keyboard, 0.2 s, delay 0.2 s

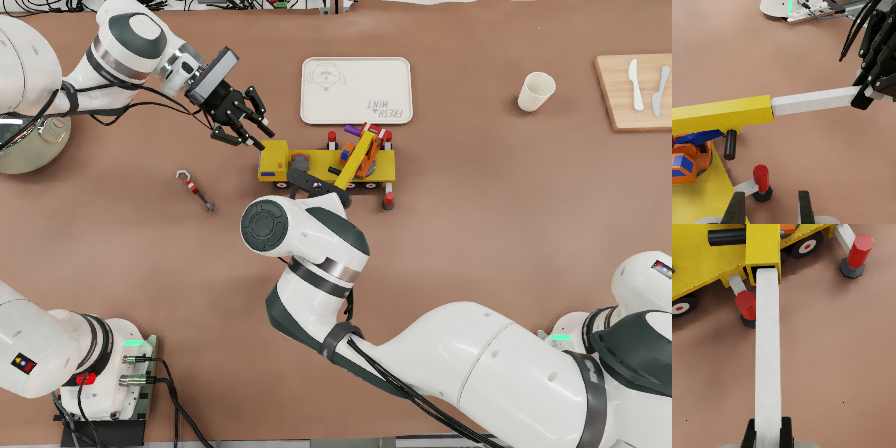R -52 867 309, 14 94 32, 89 2 -45, 15. L -162 803 488, 70 57 -43, -50 -3 -86, 34. Camera 1033, -1 94 35, 100 1 0

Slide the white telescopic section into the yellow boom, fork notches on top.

R> x15 L> x1
